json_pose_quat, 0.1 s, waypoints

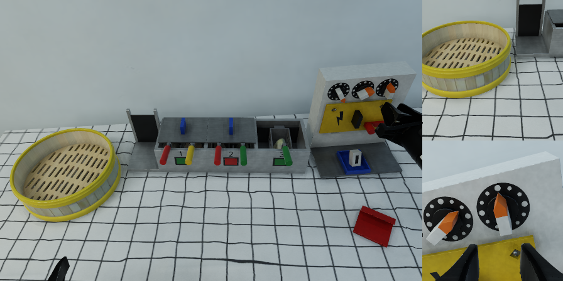R 479 -328 161, 99 10 -1, 10 -97 -23, 28. L 178 292 164, 96 -2 -27, -3 -100 -2, 100. Camera 5 20 564, 71 3 -70, -1 -100 -5
{"right": {"position": [0.479, -0.328, 0.161], "rotation": [0.115, -0.709, 0.046, -0.694], "gripper": 0.028}, "left": {"position": [0.178, 0.292, 0.164], "rotation": [0.001, -0.798, 0.019, -0.602], "gripper": 0.100}}

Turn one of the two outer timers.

{"right": {"position": [0.479, -0.333, 0.173], "rotation": [0.012, -0.701, -0.011, -0.713]}, "left": {"position": [0.178, 0.292, 0.165], "rotation": [0.000, -0.798, 0.018, -0.602]}}
